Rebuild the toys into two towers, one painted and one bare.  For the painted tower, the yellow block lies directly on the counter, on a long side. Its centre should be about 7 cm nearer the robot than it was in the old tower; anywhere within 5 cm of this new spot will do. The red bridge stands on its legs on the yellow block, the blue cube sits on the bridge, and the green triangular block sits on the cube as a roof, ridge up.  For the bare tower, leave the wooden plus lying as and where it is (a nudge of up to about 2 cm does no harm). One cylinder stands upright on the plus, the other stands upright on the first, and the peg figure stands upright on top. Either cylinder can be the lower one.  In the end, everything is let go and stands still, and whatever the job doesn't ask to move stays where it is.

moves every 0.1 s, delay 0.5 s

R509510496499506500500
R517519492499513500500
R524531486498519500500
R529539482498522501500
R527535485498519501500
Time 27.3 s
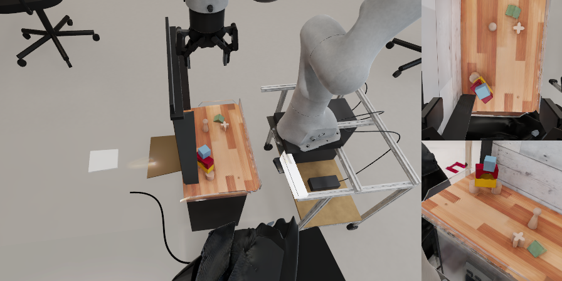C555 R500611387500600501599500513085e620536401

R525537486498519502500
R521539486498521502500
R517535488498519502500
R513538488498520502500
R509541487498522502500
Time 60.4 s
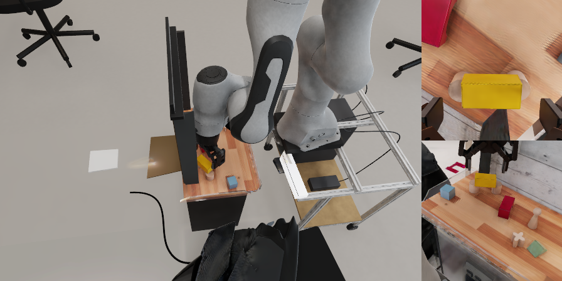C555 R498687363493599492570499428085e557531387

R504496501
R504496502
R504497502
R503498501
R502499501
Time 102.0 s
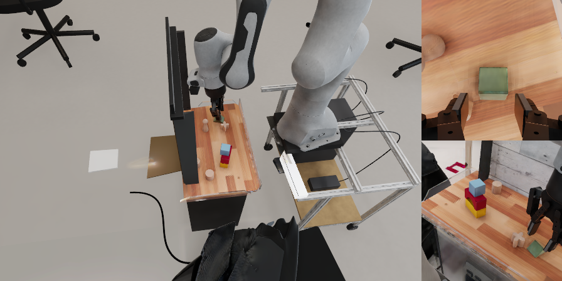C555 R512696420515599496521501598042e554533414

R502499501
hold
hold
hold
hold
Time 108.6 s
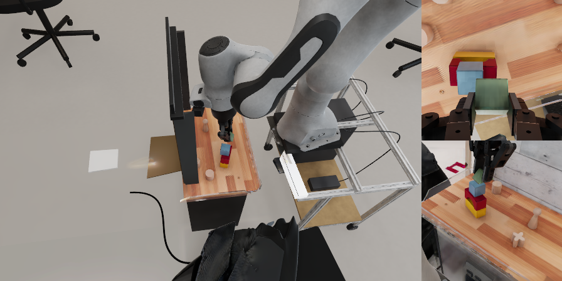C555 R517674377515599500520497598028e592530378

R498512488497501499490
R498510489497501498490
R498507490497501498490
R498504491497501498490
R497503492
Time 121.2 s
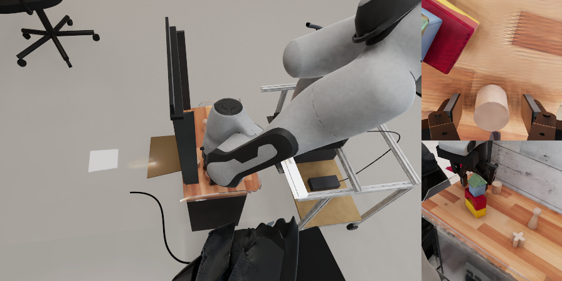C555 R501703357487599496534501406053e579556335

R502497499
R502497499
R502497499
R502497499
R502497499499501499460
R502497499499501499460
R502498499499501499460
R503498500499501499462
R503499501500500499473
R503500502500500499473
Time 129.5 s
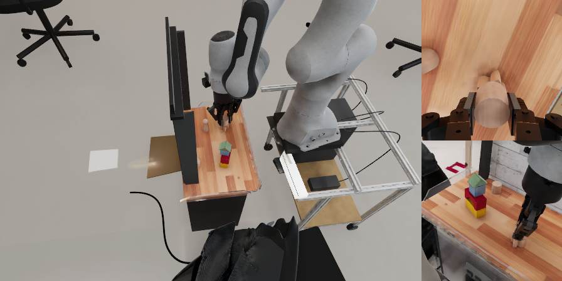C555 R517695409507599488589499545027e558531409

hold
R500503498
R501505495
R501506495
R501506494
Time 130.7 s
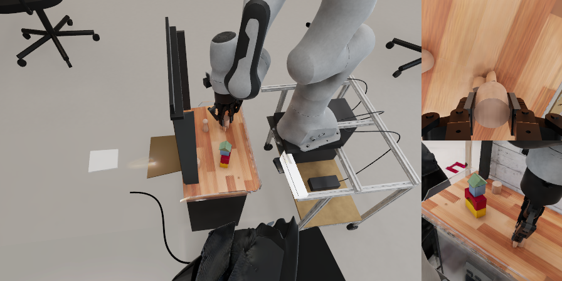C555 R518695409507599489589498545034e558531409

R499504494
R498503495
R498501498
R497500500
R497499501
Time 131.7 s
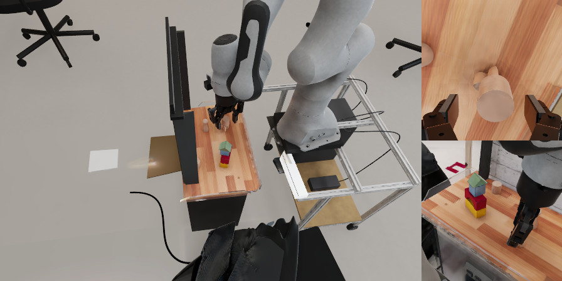C555 R518697407506599487590500544059e556532412

R478491475495526499500
R472489483495527500500
R470487487495527500500
R472487490495527499500
R474487491496527499500
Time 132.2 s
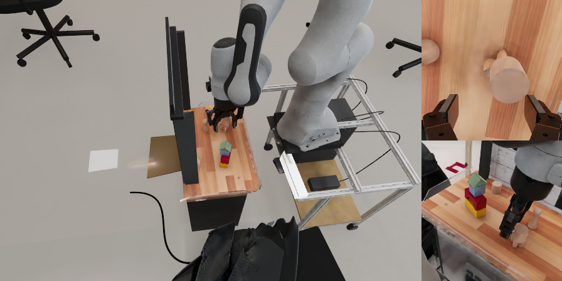C555 R515696399504599485598499519059e555532410

R477488493497527499500
R480489494499527499500
R484491495500527498500e503497479
R486491494501527498500
R487492495502526498500
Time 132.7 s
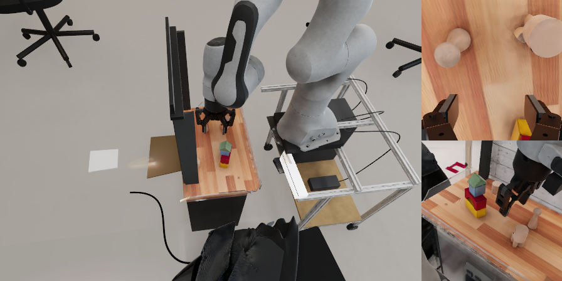C555 R504692394497598481599501488059e555532409

R488491497503526499500
R489491499504526499500
R491491499505526499500
R492492497505526499500
R492492496506525499500
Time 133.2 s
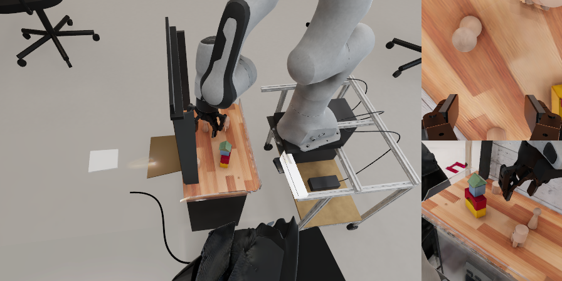C555 R496689391492598481587498452059e554532406

R493492493505525499500
R494492491505525499500
R495493485504525500500
R495493479504525501500
R496495473502517503500
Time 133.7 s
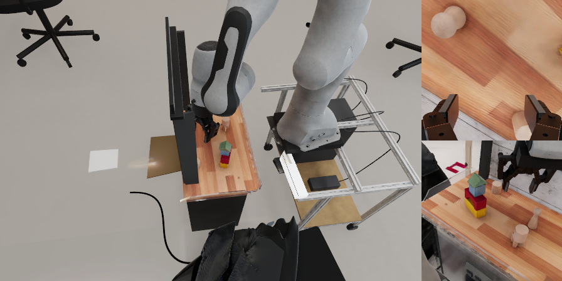C555 R493690387490599486565496424059e551533402

R497496471500510504500
R498498472499504504500
R500501479499502503500
R501504484499501503500
R501504486
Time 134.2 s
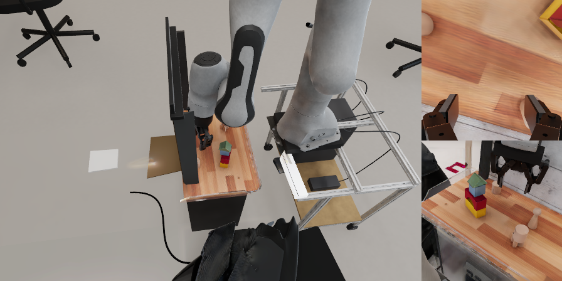C555 R492692382489599494541499409059e549534395

R501503490
R501502489499497502500
R500501488499494503500
R500501487498491503500
R501501489498489503500
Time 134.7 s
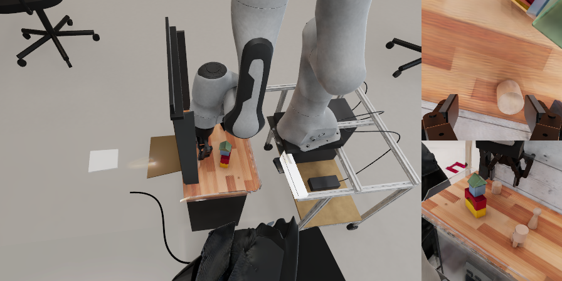C555 R492692373485599493539499408059e547535390

R501501494499489503500
R501500498500492503500
R501499500500494502500
R502498499500496501500
R501497500500497501500
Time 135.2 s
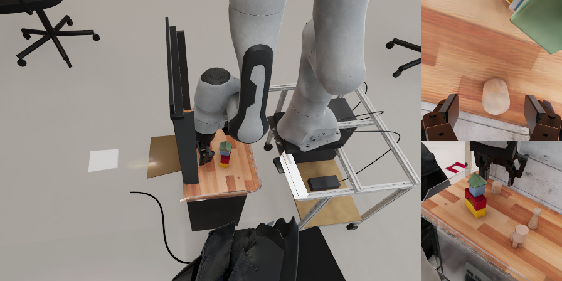C555 R492693369483598491544499410059e544536390

R501496500500497501500
R501497501
R501497502
R501497502
R501498501
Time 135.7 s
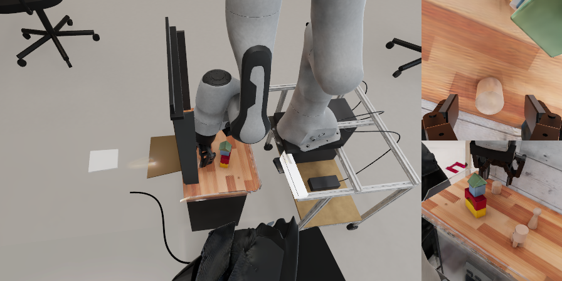C555 R492694368483598489548499413059e542537391

R501498501
R500497500
R500497500
R500497500
R498505500
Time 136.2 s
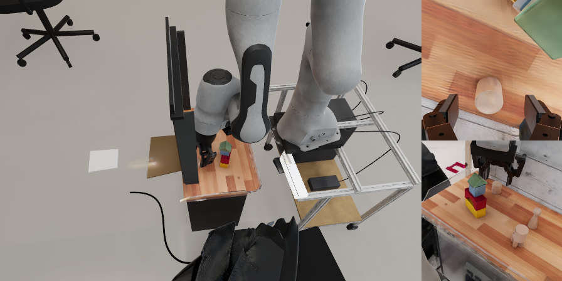C555 R492694369482598489550499413059e542537392

R496511499
R496515499
R496519499
R496522498
R495523498
R493523498
R491522497
R491521498
R493519497
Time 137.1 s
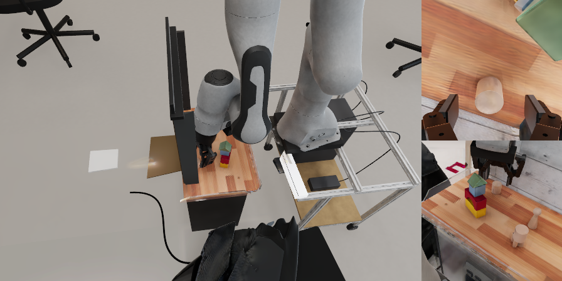C555 R492695369481598489551500414059e541538392

R495517498
R495515498
R495513498
R494512499
R494511499
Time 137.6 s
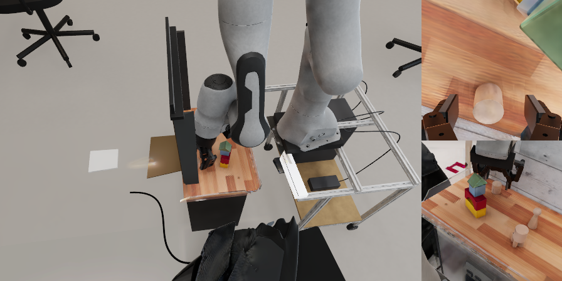C555 R492699368482598488551499414059e536541391

R494511499
R495511499
R496509498
R498506499
R499502500
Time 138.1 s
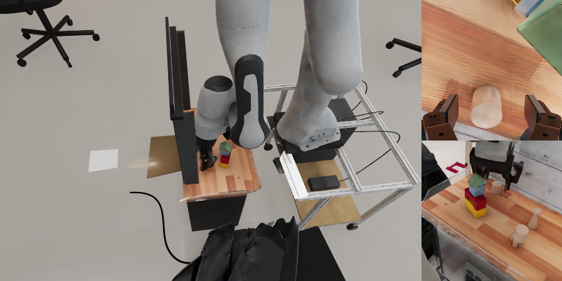C555 R492700368482598489550499414059e534542391

hold
R500496501
R501496501
R501496501
R501496501
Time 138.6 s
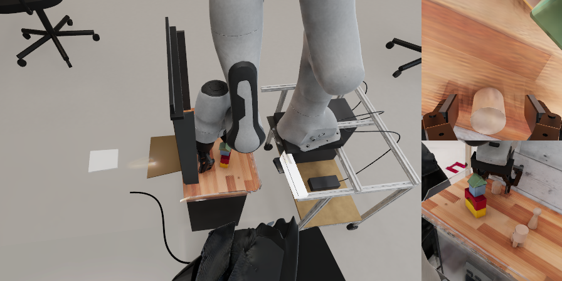C555 R491703367483598489550499413059e532544390

R501496501
R501496501
R501496501
R501496501
R501496501500500500460
R501497501500500500460
R502498501500500500460
R503499501500500500460
R504499501500500500472
R503500500500500500473
R501499500500500500473
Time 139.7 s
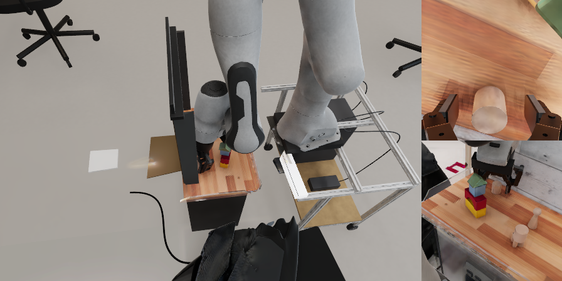C555 R490702368482598489550499413044e531545390

R500500499500500500473
hold
hold
hold
hold
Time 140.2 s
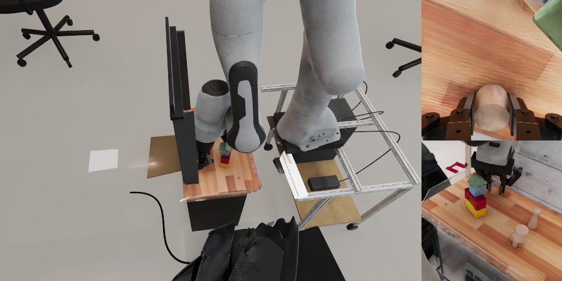C555 R491702368482598489550500413027e534543390

R501488502500500499490
R503476505501501498490
R506457513502501496490
R509442520503501495490
R513433528503496496490
R517429534504491497490
R521439535503484499490
R522450533503480500490
R522465529502478501490
R521477525501477501490
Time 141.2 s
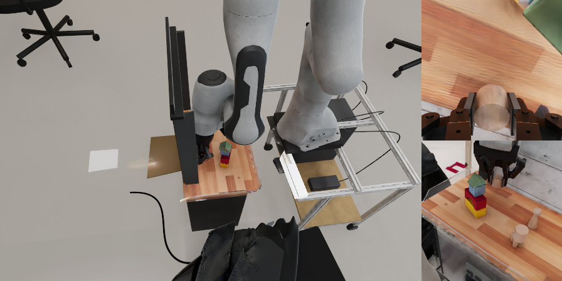C555 R492690371487599490549498413027e549535391

R520487522499476501490
R519492518498476500490
R518496515498476500490
R516498514498476500490
R516500513498475500490
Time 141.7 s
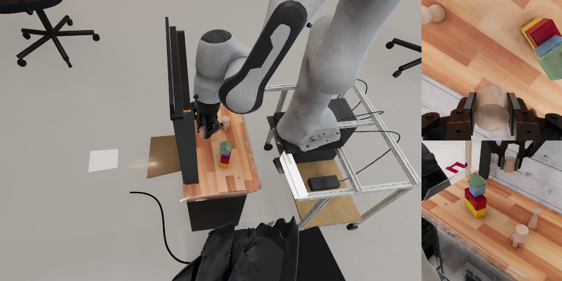C555 R499672384490599491572500430027e581527389

R516502513499475500490
R515504514499475500490
R516506516499475500490
R516509518499476500490
R517510519500476499490
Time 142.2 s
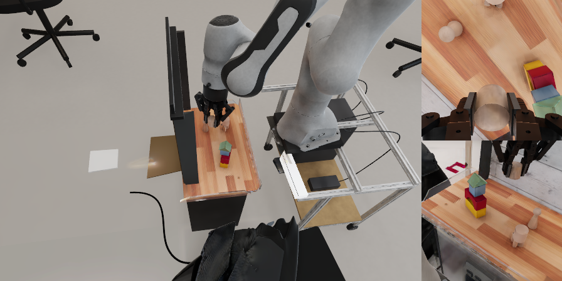C555 R505672391493599487588500453027e588527389

R517512520500476499490
R516514519499476499490
R516518520498476499490
R515521519498477498490
R512520513498484497490
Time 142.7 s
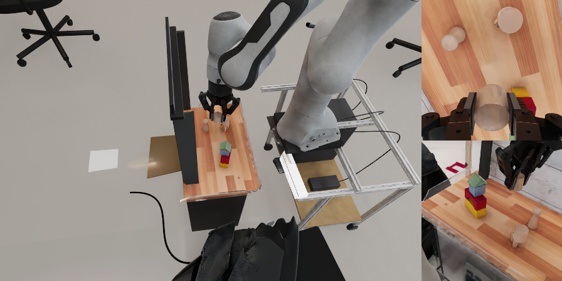C555 R511674398498599484599501488027e588527387

R511522513497487496490
R508522514497488496490
R505521515497489497490
R502520515497491497490
R500518513497492497490
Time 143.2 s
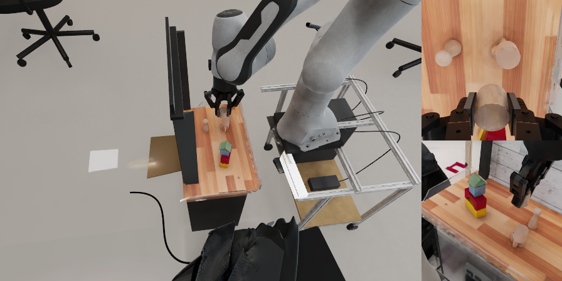C555 R515678404501599483599502515027e584527387

R497515510498494497490
R494514507498496498490
R492515505499497498490
R492516504499498498490
R493516504
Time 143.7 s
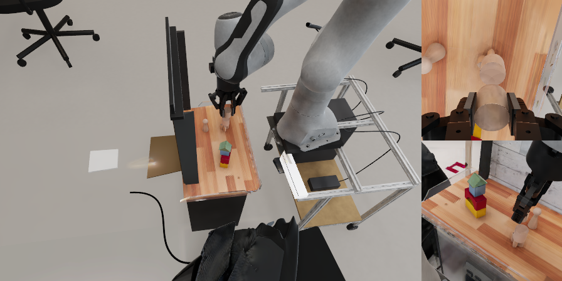C555 R519682408504598481597501526027e577527391

R493514503
R493512503
R492510503
R492509503
R492508503
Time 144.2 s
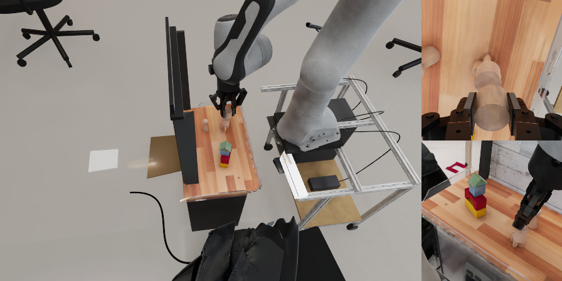C555 R519685409505598481596501528027e573527393

R493508503
R495508503
R498508501
R501507499
R502505498
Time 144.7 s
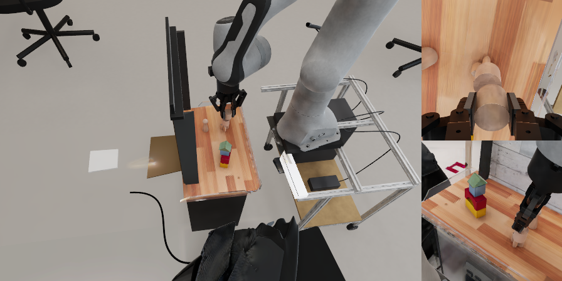C555 R519685409505598481596500528027e571527395

R502501498
R502499499
R501497500
R501497500
R501497500
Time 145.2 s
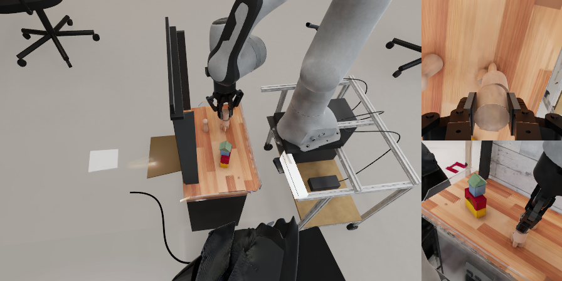C555 R517688410507598480596500529027e567528398

R501497500
R501497500
R501497500
R501497500
R501497500
R501497500500500500538
R501497500500500500538
R502498500500500500538
R503499499500500500531
R503499499500500499518
R503500498500500499505
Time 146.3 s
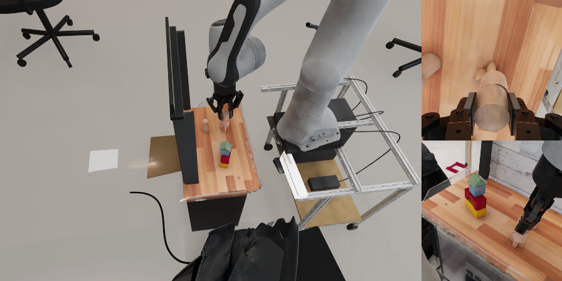C555 R517688410507598480596499529027e566528399

R501500498
hold
hold
hold
hold
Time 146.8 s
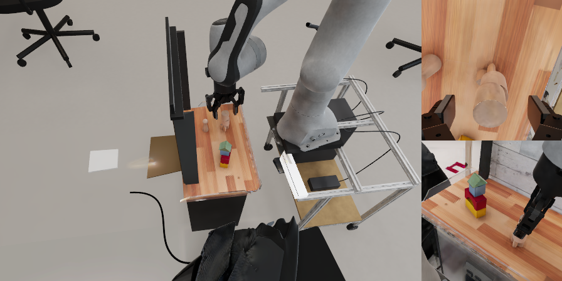C555 R517688410507598480596500530065e567528398

hold
hold
R500488503
R500477506
R494466507500505501500
R488458508501510502500
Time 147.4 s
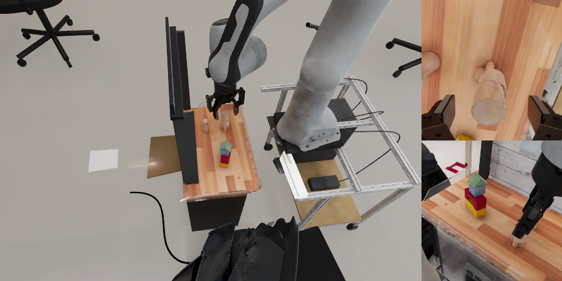C555 R517688410507598480596499529065e568528397

R480463505502516502500
R475470501502519502500
R470483497502521502500
R466493495501523501500
R465505494499524501494
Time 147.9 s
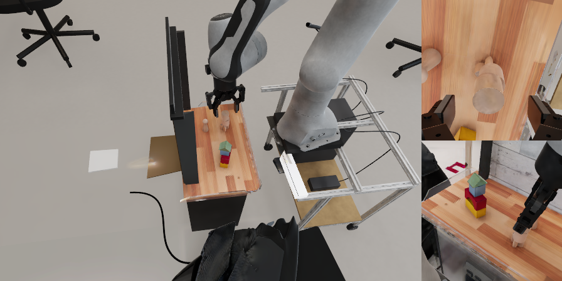C555 R517681410508598479597498526065e574527394

R464513494499525501494
R472516495498518501494
R476523495497517501492
R478526495496516501493
R479527496496516500493
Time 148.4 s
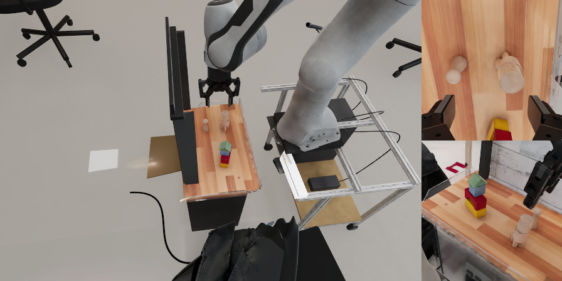C555 R508672410500599484600499496062e582527388

R483523496496512500500
R484522496496511500493
R486520497497510501493
R487520498497510501493
R489520497498510501500
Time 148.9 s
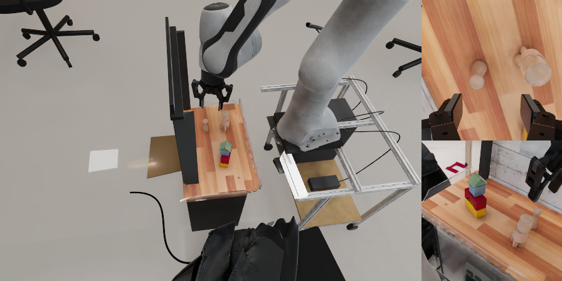C555 R503676409497599486597500477052e576527390

R489521497498510500500
R489521497498510500500
R490518497497508500500
R490515497497506501500
R490513498497504501500
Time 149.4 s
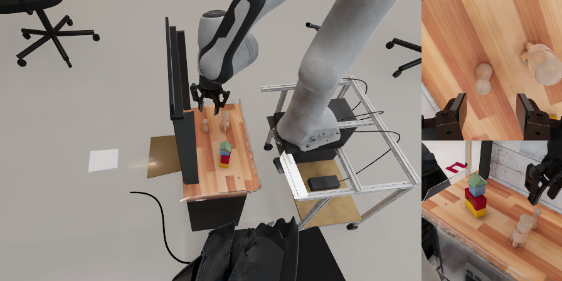C555 R501680409495599486594500467045e569528394

R490511498498503501500
R491511498498502501500
R491511498498502501500
R494511498
R498511497
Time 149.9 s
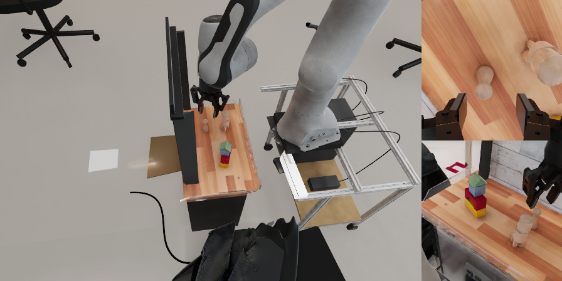C555 R501682409495599486592500461045e566528396

R501509498
R502506499
R502502500
R502499502
R501497502
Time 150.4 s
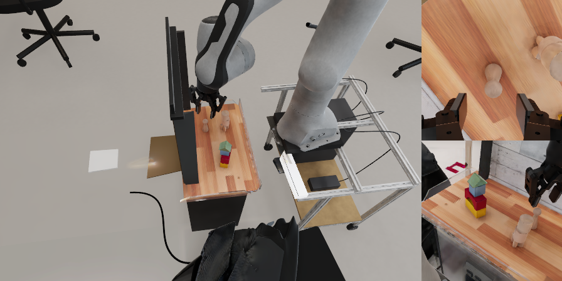C555 R498684408493599485591501459045e563529398

R501497502
R501497501
R501497501
R501497501
R501497501
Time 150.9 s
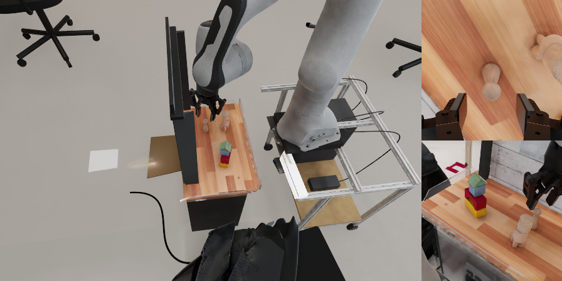C555 R498686408494598484591499459045e560530400

R501497501
R501497501
R500504499
R499510498
R499514497
R499518495
R499521493
R499522491
R497521491
R496520491
R495519491
R497516492
